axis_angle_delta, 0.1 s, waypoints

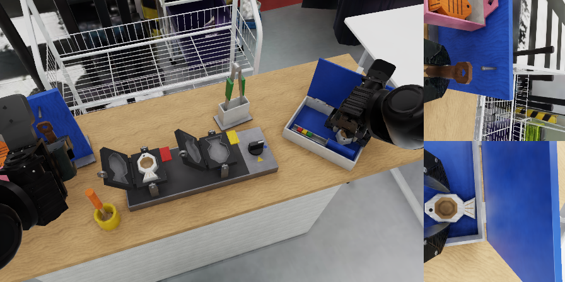R 527 -412 121, 23 -34 -91, -82 -57 0, 48. L 607 266 278, 79 9 -61, 11 -99 0, 17. Camera 155 77 835, 53 -17 -83, -30 -95 0

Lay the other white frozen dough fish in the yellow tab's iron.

right position: 0.0 0.0 0.0; gripper: 0.0
left position: 0.2 0.3 0.3; rotation: 0.36 -0.78 0.51 0.8; gripper: 0.0
